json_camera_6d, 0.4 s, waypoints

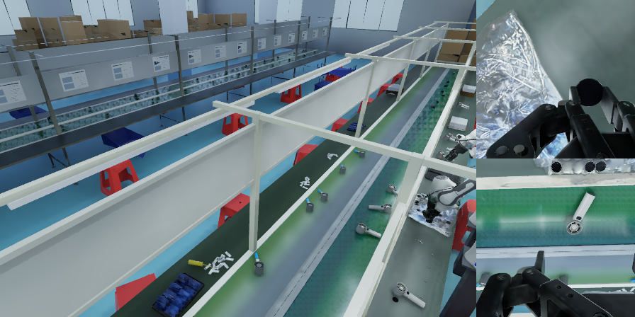R 1542 16 2113, -36 64 68, -64 36 -68, 88. L 1335 431 1977, 6 90 43, -98 13 -14, 29. Camera 1449, 0 -87 -49
{"right": {"position": [1.542, 0.016, 2.113], "rotation": [0.680, 0.677, -0.282, -0.639, 0.359, -0.680], "gripper": 0.088}, "left": {"position": [1.335, 0.431, 1.977], "rotation": [0.187, 0.413, -0.891, -0.980, 0.135, -0.144], "gripper": 0.029}}

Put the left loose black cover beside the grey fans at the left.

{"right": {"position": [1.542, 0.016, 2.113], "rotation": [0.680, 0.677, -0.282, -0.639, 0.359, -0.680], "gripper": 0.088}, "left": {"position": [1.236, 0.493, 1.897], "rotation": [0.643, 0.332, -0.690, -0.765, 0.304, -0.568], "gripper": 0.019}}
